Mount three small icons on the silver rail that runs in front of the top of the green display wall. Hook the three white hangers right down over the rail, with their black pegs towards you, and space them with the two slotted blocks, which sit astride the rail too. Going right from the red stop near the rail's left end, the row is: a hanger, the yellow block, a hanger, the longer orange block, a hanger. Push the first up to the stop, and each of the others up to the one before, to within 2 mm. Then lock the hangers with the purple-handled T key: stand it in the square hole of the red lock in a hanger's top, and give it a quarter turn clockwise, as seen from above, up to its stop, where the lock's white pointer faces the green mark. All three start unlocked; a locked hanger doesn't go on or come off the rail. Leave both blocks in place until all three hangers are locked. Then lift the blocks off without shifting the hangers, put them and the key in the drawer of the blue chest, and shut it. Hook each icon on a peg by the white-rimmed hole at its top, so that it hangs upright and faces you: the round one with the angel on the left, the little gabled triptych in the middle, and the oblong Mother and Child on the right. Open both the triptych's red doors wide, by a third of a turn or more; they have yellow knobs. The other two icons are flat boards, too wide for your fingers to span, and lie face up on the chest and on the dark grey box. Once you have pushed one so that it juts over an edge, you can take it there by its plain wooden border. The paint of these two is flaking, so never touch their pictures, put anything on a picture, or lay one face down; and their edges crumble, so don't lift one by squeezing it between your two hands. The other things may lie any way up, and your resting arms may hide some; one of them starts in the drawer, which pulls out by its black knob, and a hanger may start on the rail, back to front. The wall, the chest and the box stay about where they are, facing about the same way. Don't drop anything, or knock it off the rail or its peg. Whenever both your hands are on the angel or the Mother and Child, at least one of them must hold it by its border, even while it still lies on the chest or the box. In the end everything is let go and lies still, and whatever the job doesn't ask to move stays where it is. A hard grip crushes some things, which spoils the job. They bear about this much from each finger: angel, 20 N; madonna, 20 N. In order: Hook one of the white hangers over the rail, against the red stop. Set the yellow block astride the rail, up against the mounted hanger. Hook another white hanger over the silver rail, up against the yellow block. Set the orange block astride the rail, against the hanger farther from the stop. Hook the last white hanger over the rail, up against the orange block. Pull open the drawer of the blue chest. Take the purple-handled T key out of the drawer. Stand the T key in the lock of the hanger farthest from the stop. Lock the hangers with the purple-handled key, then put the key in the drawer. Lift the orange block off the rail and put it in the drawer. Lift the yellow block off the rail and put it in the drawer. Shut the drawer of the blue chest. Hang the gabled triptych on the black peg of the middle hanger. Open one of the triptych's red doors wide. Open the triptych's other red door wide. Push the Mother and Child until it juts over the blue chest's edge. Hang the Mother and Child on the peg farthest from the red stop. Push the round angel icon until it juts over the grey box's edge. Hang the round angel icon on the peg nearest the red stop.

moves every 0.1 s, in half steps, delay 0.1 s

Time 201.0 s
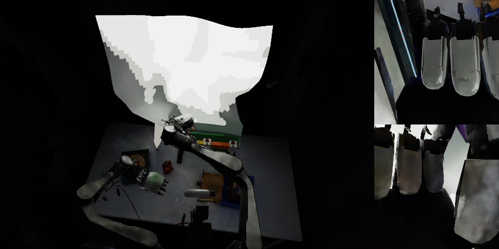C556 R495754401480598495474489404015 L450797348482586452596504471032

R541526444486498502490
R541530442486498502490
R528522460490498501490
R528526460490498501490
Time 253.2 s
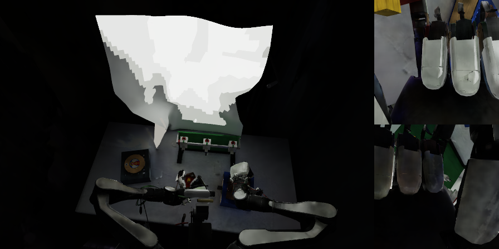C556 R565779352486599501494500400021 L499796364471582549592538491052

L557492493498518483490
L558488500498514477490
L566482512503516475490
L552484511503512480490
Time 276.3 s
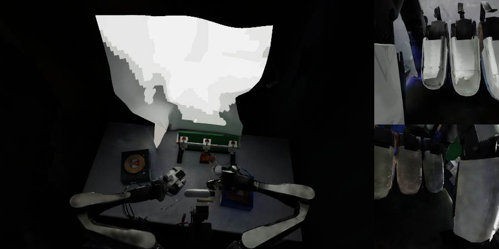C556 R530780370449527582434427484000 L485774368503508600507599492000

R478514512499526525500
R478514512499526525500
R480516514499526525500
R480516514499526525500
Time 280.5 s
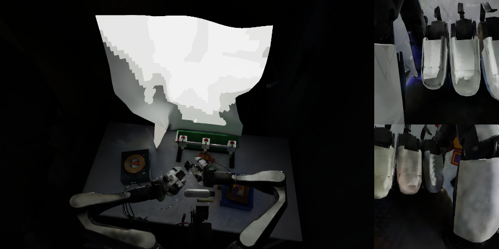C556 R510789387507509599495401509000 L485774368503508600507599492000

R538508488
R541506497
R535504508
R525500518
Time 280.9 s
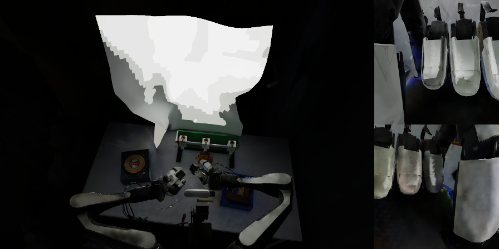C556 R516791385507510599494401510000 L485774368503508600507599492000

R518496524
R518496527
R505494523
R490494515
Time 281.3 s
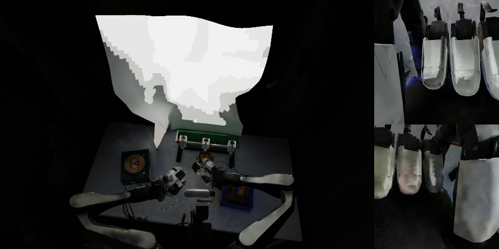C556 R519791388506510599494401511000 L485774368503508600507599492000

R477496508
R469498502
R470498498
R472498496
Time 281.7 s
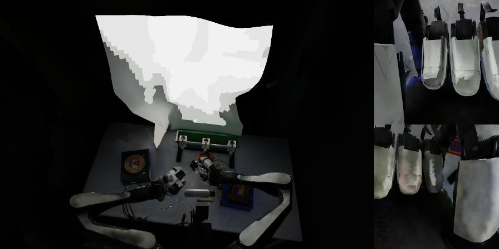C556 R515790390506510599494401510000 L485774368503508600507599492000

R472498499
R472498505
R476498512
R477496516
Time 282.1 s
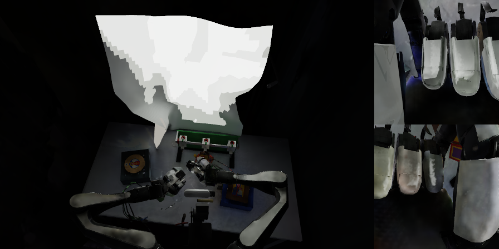C556 R511790390506510599494401510000 L485774368503508600507599492000

R489498503
R496498490
R503500483
R502502487
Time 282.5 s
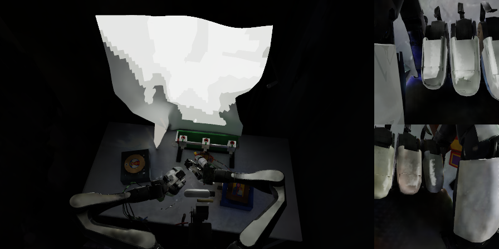C556 R509790391507509599495401510000 L485774368503508600507599492000

R503502486
R505500485
R505502482
R506502483
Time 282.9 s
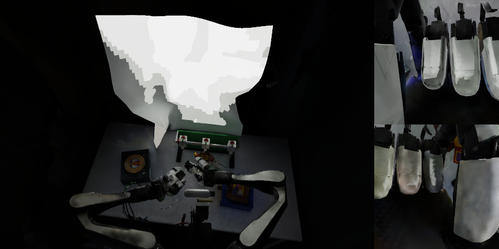C556 R509790389507510599495401510000 L485774368503508600507599492000

R503500489
R503500494
hold
hold
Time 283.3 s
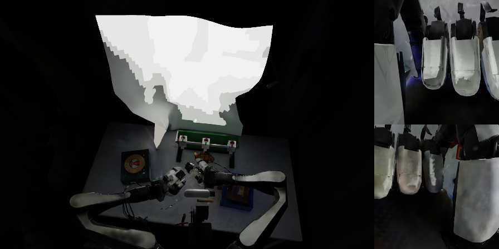C556 R510790387507510599495401510000 L485774368503508600507599492000

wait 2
R521490491500492506530 L473494509503494503500
R540482481503486511530 L446490518504488504500
R561476477505488514524 L424486525507482507500
R564466472508486514516 L460490513508494512500
R560454468511484514510 L500498500510510516500
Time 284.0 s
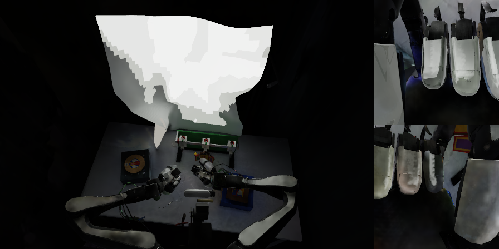C556 R516787383496508600501400508019 L477772370497504600505600496000

R559450466511484514507 L527504494510518516500
R559448469515484510506 L540506490510520516540
R559444475518486508505 L541508488509522519540
R553446477520486506505 L538508488508520517537
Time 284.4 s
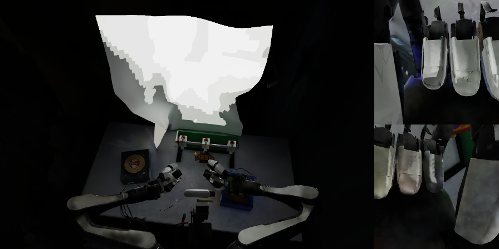C556 R526778377483497598508400499023 L480771371507497600493600504012

R560450487524484502505 L541506488509524519524
R567456497527480496505 L547508486511528523515
R554472504517490498505 L534506490507518516509
R549478514516488496500 L537506490508518514507
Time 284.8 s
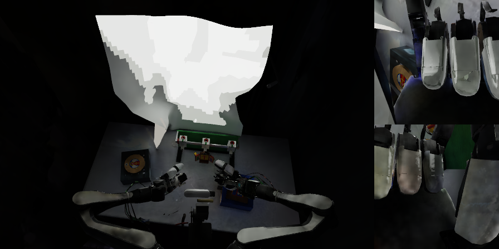C556 R535769373469483594510402485023 L486773369523492597480597513036

R550478521521478493500 L544504488511524520505
R553470524523474495500 L554506487512528524505
R553466524523472495500 L554506487514528523500
R539460512518468496500 L555506489515530524500
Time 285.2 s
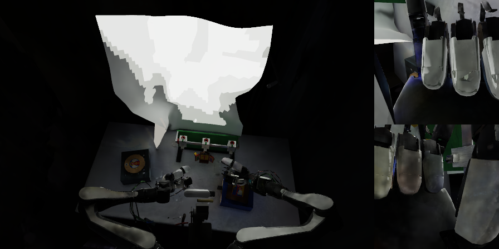C556 R542764375453471583511404473023 L494774367539489591469592524038

R534458504516466499500 L553508489515530524500
R535456499516466499500 L551506490514528523500
R538458497516468499500 L551506490514528523500
R547470494513466496500 L550506491514528523500
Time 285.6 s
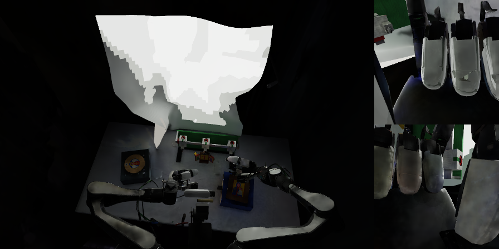C556 R547758373433464565517407466024 L503775364559490580460582540039

R554480490511466495500 L550506491514528523500
R565502493507466490500 L550506491514528523500
R571524493500468486500 L550504491514528523500
R548522501500480489500 L534502495510516513500
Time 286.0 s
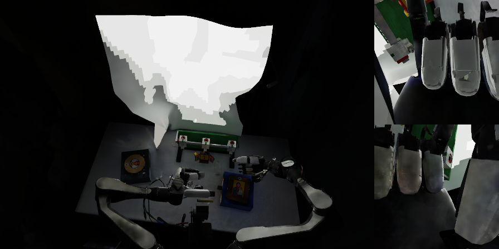C556 R557755370418464544521409465024 L511777363575495566456570556039

R544530505497488489500 L527502496507512510500
R547542503496486487500 L526506495508516514500
R552556497493482484500 L531504495510518516500
R555556503492486483500 L531502495511518514500
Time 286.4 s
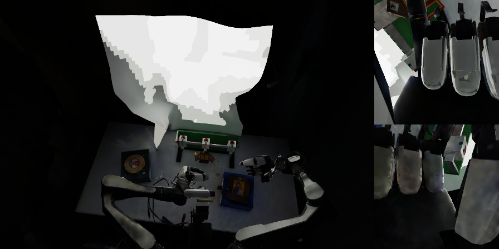C556 R566762369410472534517406469024 L516778362583499556456562565039

R554558501492488483500 L533504494510518513500
R551560498493488484500 L531506495510518516500
R531540501495494491500 L521502496505512509500
R531540498493494490500 L520500498505512509500
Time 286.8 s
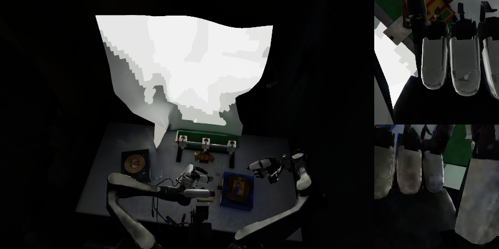C556 R576773369405484528509404475024 L521779361589505546459553574039

R538546491493492487500 L521504496508516514500
R550560488492490483500 L528504498511518514500
R533538494495494491500 L521502496507510507500
R530538491495494491500 L520502495505510509500
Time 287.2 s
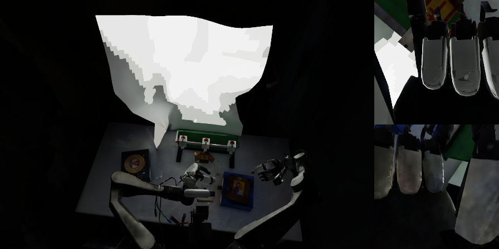C556 R583781367403493523502402480024 L525779360592511537462545581039

R539546483492492488500 L521506496508516514500
R549556479490490484500 L527504496508518514500
R549556476490490484500 L530506496510520516500
R549554473492490486500 L531506495511524517500
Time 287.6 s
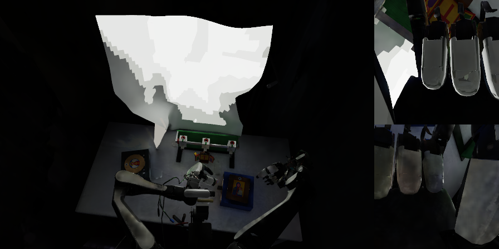C556 R590789364402502518495401484024 L528781359594519528467537587039

R540542478493492490500 L527504496510518513500
R539538477493494490500 L528506495510520516500
R539538474493494490500 L530510494511524520500
R529528481495494491500 L526504495508516512500
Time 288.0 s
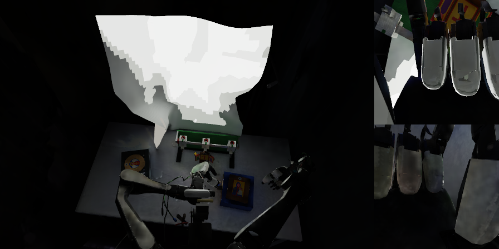C556 R598797359401510512489401489024 L532783359594530516476527593039

R510512493 L526506495510518513500
L526510495511524520500
L531512495512528522500
L533512494515528522500
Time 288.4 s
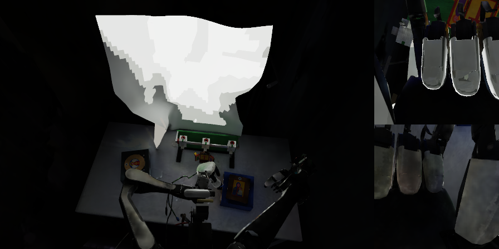C556 R601800356401513509486401491024 L536785358591542504487517598039

L528512495515528522500
L527514494512528522500
L520510495507516513500
L516508496507514510500
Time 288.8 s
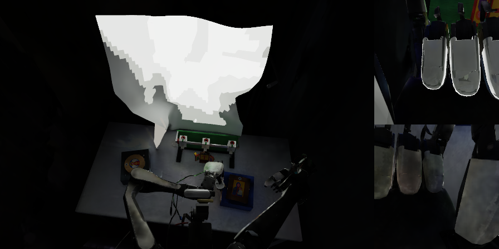C556 R601800356401513510486401491024 L540787357583555493504507600039

L511512497508518514500
L514512498508518514500
L513514496508518514500
L513514496510520516500
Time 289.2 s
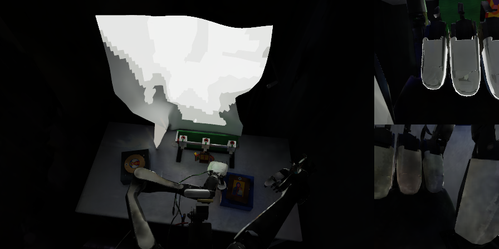C556 R601800357401513510486401491024 L542788358576564488515502599039

L511514495508518514500
L510508496504510507500
L506504497
hold
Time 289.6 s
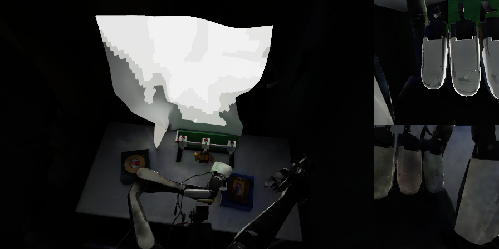C556 R601800357401513509486401491024 L544790357569570484524499597039

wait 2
L501518499
L500532497
L499530496
L500526497
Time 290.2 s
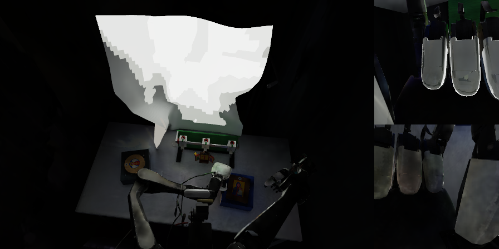C556 R601800357401513509486401491024 L544793357569571484524498597039

L501522499
L501520499
L500520497
L501514499
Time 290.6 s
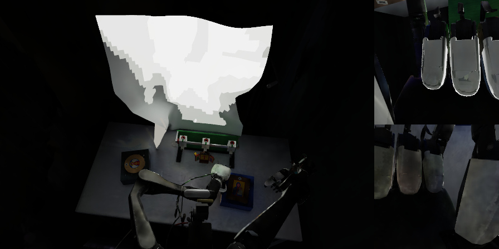C556 R601800357401513509486401491024 L544797357569571484524498597039

L501512499
L501514499
L500518497
L500512497
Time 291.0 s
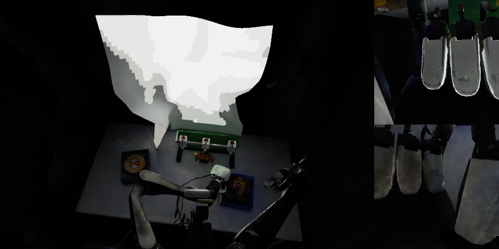C556 R601800357401513509486401491024 L544800357569571484524498597039

L501506499
L501506499
L500506497
L500506497
L500506497
L502506496
L502506496
L500506497
L510502496
L519498493
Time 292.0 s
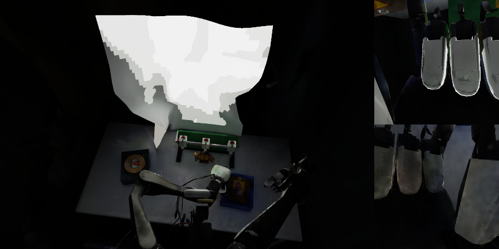C556 R601800357401513509486401491024 L544800357569571485524498597040

L531498489
L541498485
L547498483
L550498480
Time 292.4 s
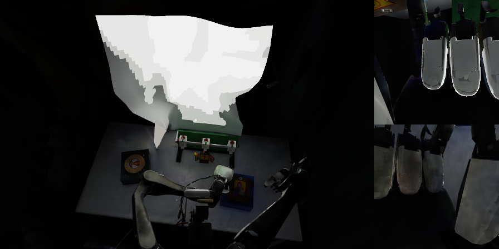C556 R601800357401513509486401491024 L548800357569571485523498597040

L546498481
L540498484
L534498487
L521498491
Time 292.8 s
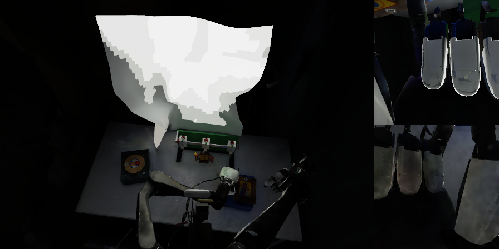C556 R601800357401513509486401491024 L555800355569571485524498597040

L517498492
L517498492
L520498492
L520498492
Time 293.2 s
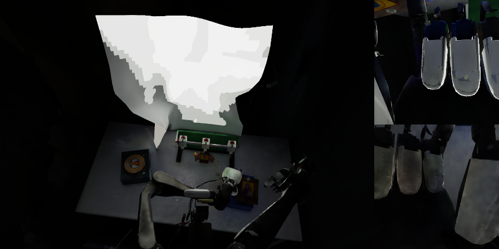C556 R601800357401513509486401491024 L558800354569571485524498597040

L519498491
L514498492
L510498493
L506498494
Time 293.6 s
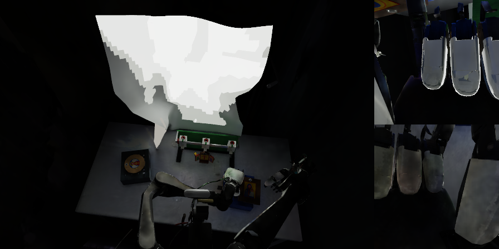C556 R601800357401513509486401491024 L560800353569571485524498597040

L504498496
L503498497
L503498497
L503498497
R500496500496486493500 L493492501
R497492500493472484500 L483488502
R490488512496470487500 L484464504
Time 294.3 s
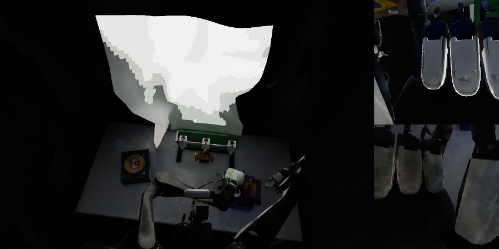C556 R602800354402519501481402494024 L561800352569570483525499597040

R485484519499470490500 L488442511
R483492511497468489500 L470436520503490503500
R474498508496470490500 L447446526503480506500
R473498506499482496500 L448468524501482504500
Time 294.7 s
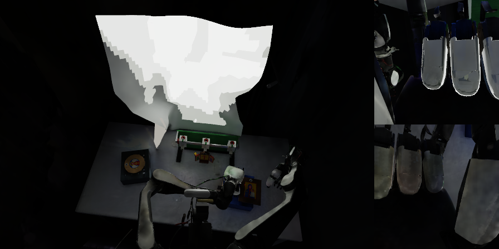C556 R603798356407531479470405492024 L557791352569571484522500598040

R476500504500492503500 L444480526501484504500
R487500501 L433482528500484506500
L420480532500480506500
L417480538503480506500
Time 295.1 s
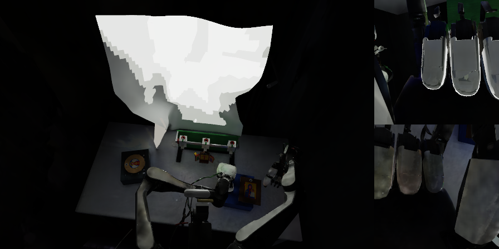C556 R599798356409531473470405491024 L547787355568573490512502599040

L416482536503482506500
L417486535501484504500
L417488535501484504500
L414490535501484504500
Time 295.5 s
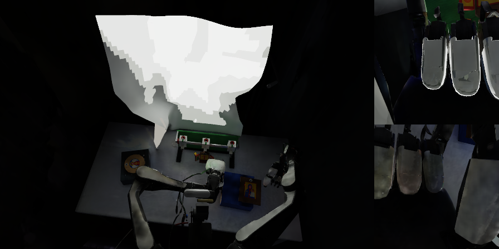C556 R599798356409531473470405491024 L534785360566575497502502600040

L414490535500484506500
L414492535500484506500
L416492536501484504500
L414492535501486504500
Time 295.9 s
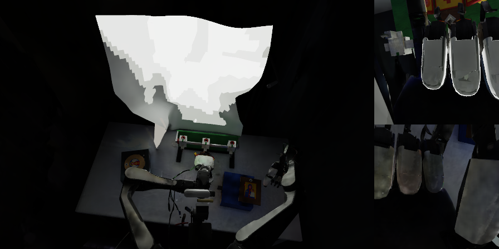C556 R599798356409531473470405491024 L520784365564577502493503600040

L413494533501486504500
L413494533501484504500
L414496532501484504500
L414498532501486504500
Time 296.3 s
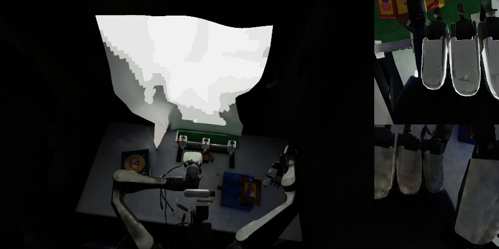C556 R599798356409531473470405491024 L506783371562578507485503599040

L413498533501486504500
L413498533500486506500
L412500532500486506500
L413502530501484504500
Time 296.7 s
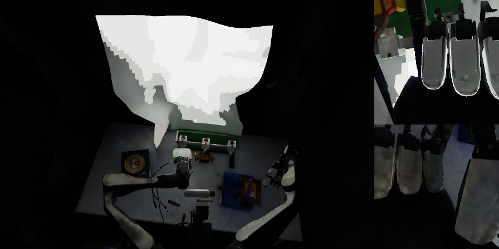C556 R599798356409531473470405491024 L492783376560579511479503598040

L412502532501484504500
L409504532500484506500
L410502533500484506500
L410504530500484506500
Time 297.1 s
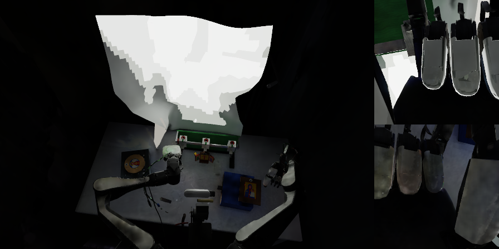C556 R599798356409531473470405491024 L479783381557580515471503596040

L412504532501484507500
L410506530501484507500
L412506529500484506500
L412508529500484506500
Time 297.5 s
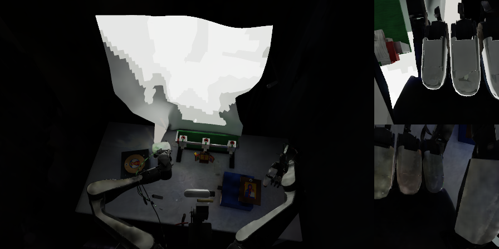C556 R599798356409531473470405491024 L465785386554582519463502593040

L410508530500482506500
L412508529500482506500
L414510529500482508500
L422510525500482508500
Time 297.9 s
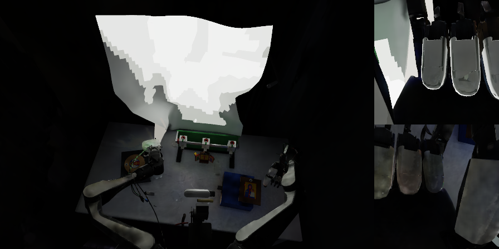C556 R599798356409531473470405491024 L451787391550583524454502589040

L432510521500484506500
L444508517500488503500
L454508513500488506500
L462506512500488506500
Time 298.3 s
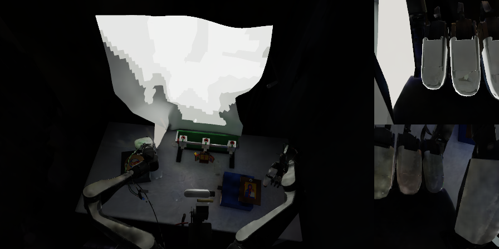C556 R599798356409531473470405491024 L440789395545585527447501585040

L467506509501490504500
L477506508500492503500
L480506505498494504500
L481504507500494503500
